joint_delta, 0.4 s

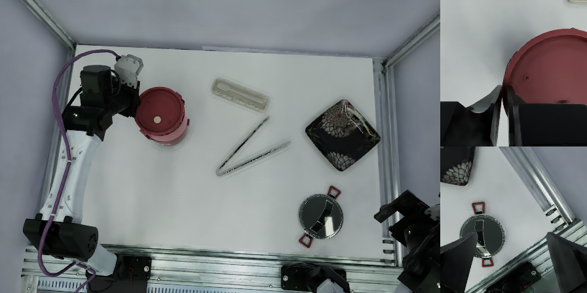R joints -36 61 71 -62 0 0, 200 -449 255, 51 -37 -78, -58 -81 1, 89. L joints -3 112 104 -43 12 13, 493 259 197, 61 -24 -75, -34 -94 2, 9. Camera 197 -1 1009, 21 1 -98, 6 -100 0

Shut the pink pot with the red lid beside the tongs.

R500500500500500500501 L499497481515500499491
